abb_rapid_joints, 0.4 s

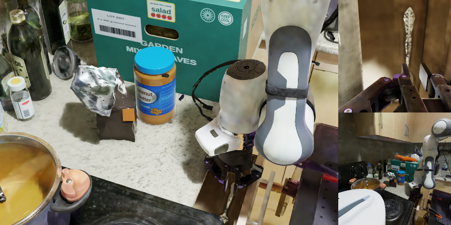R joints -9 30 -4 -157 -19 187 -87, 337 -49 -54, -2 0 -100, -100 -3 2, 22. Camera 230 580 740, 29 -69 -67, -92 -39 0
MoveAbsJ [-9.0,29.7,-4.0,-157.3,-18.8,187.0,-86.7], vmax, fine, tool0;
g_MoveTo 21.7;

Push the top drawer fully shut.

MoveAbsJ [-7.8,29.1,-4.9,-157.8,-18.8,188.2,-86.3], vmax, fine, tool0;
g_MoveTo 21.0;
